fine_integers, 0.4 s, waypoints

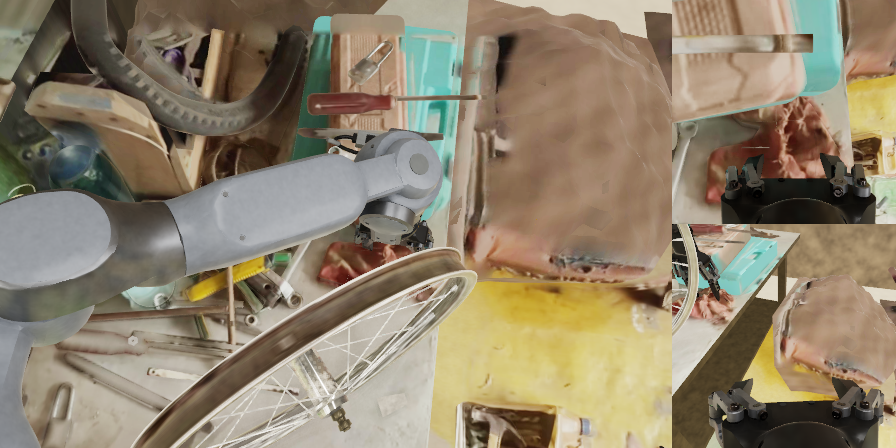R 297 -343 133, 77 19 -61, 26 -97 3, 90. L 563 -56 35, 11 -8 -99, -10 -99 7, 65. Camera 211 -10 911, 40 5 -91, 12 -99 0
29741,-34340,13257,-27106,-3796,-13490,8980,56277,-5594,3497,30607,-1461,1676,6536

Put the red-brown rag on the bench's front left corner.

29741,-34341,13257,-27106,-3796,-13490,8980,55881,-5606,2977,30573,-1502,1548,4529
